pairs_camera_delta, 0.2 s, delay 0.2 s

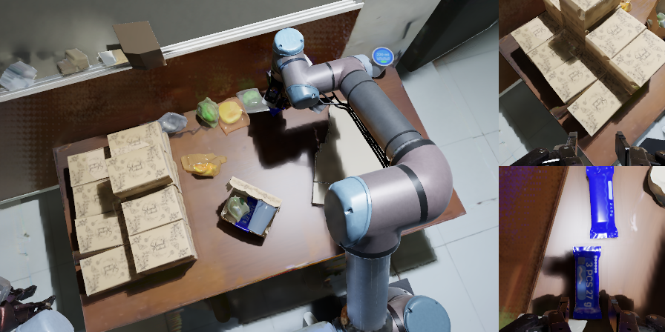R 98 -217 1204, 0 30 95, 53 81 -25, 46. L -453 284 793, 13 3 99, 91 41 -13, 45. Camera 1146, 0 -30 -95

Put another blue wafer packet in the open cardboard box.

R: position x=+0 y=+3 z=+9 rotation rx=-0.1 ry=+0.0 rz=+0.0 grip=+1 | L: position x=+0 y=+0 z=+0 rotation rx=-0.1 ry=+0.1 rz=+0.0 grip=+1
